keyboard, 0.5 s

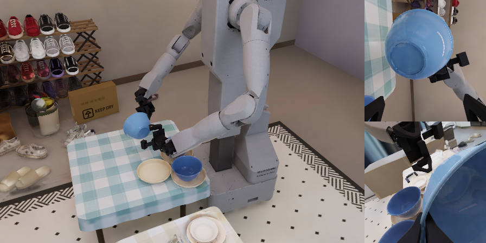R -197 1082 1615, 28 16 -95, -90 38 -20, 3. L -162 1067 1449, -52 17 84, -8 -99 15, 89. Base. Camera 1343, 0 56 83, 100 0 0

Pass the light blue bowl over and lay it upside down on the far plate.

R> d8 r10 k5 e1 l4 x3 L> a4 f8 w15 l1
